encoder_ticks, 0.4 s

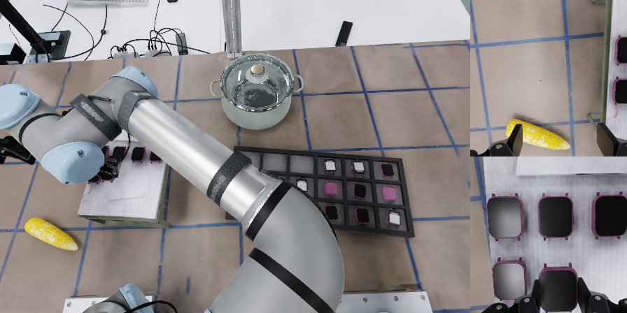R joints 140 -39 40 -91 -91 55, 431 344 179, 0 0 -100, -8 -100 0, 38. L joints -54 -83 -106 -80 90 40, 435 517 275, 0 0 -100, -8 -100 0, 75. Camera 178 -25 813, 41 4 -91, -2 -100 -5
3644,1607,2501,1007,1015,2679,38,1430,1099,839,1140,3069,2504,75

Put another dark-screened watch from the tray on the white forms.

3643,1604,2534,976,1016,2678,19,1430,1099,839,1140,3069,2504,75
